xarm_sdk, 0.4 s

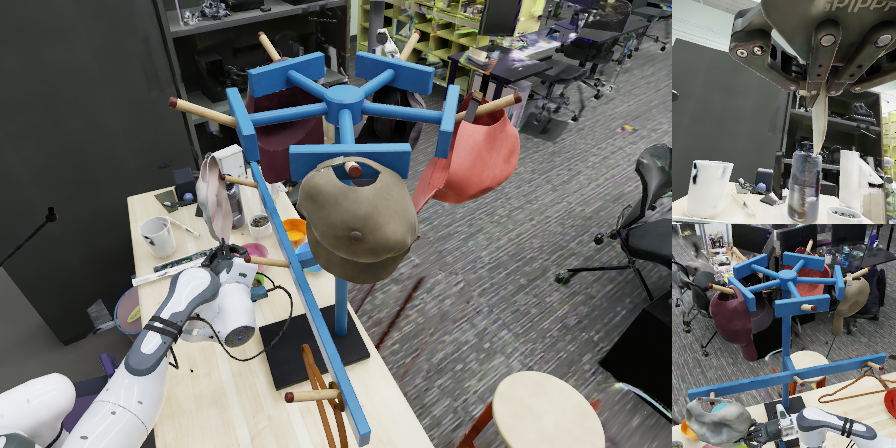R 507 307 229, -1 100 -7, 99 2 12, 3. Camera 552 -579 1039, 23 71 -67, 95 -31 0
arm.set_servo_cartesian([506.8, 306.8, 229.0, 121.8, -81.8, 149.3])
arm.set_gripper_position(33)

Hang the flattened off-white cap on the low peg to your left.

arm.set_servo_cartesian([496.9, 316.7, 234.3, 107.7, -82.0, 165.2])
arm.set_gripper_position(1)
